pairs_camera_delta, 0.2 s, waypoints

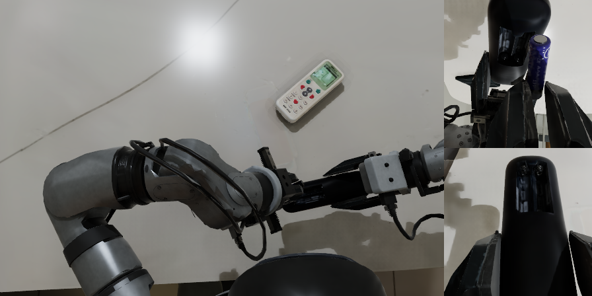R 173 64 651, -82 29 49, -21 -96 21, 42. L 106 54 607, 61 -1 79, -35 -90 26, 9. Camera 733, 0 -23 -97

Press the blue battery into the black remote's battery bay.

R: position x=+0 y=+0 z=+0 rotation rx=+0.3 ry=-0.1 rz=+0.3 grip=-42 | L: position x=+29 y=+8 z=+3 rotation rx=+3.2 ry=+0.4 rz=+9.4 grip=-9
